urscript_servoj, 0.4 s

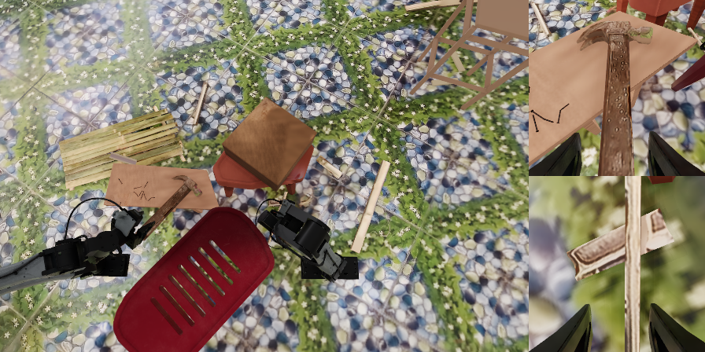R joints 54 121 25 27 22 71, 210 -238 40, 50 6 -87, -29 -93 -24, 44. L joints -68 46 30 -29 -23 -21, 154 216 301, 61 -47 -64, -61 -79 -1, 51. Camera 57 -181 1199, 27 0 -96, 1 -100 0
servoj([0.9498, 2.1108, 0.4367, 0.4776, 0.3790, 1.2431]) # right
rq_move(140) # right
servoj([-1.1925, 0.8000, 0.5285, -0.5024, -0.4067, -0.3599]) # left
rq_move(122) # left

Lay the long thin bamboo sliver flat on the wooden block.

servoj([0.9419, 2.2001, 0.4529, 0.5418, 0.3929, 1.2491]) # right
rq_move(141) # right
rq_move(119) # left
